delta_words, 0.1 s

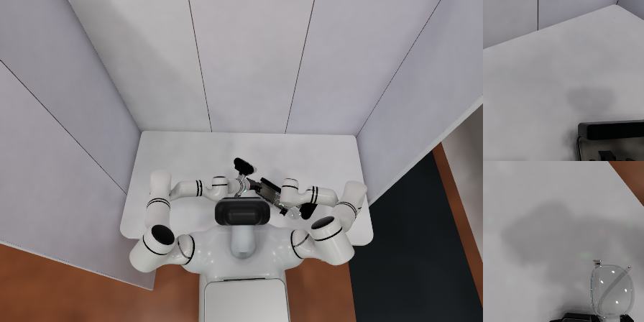R 192 1257 437, 10 98 15, -57 18 -80, 28. L 68 1245 549, 47 80 38, 76 -14 -64, 0. Camera 1336, -1 88 48, 100 1 0

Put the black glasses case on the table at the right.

R left 33 down 3 away 15 tipaway 0 close 28 L right 13 up 16 away 16 tipnear 1 cw 1 tipright 3
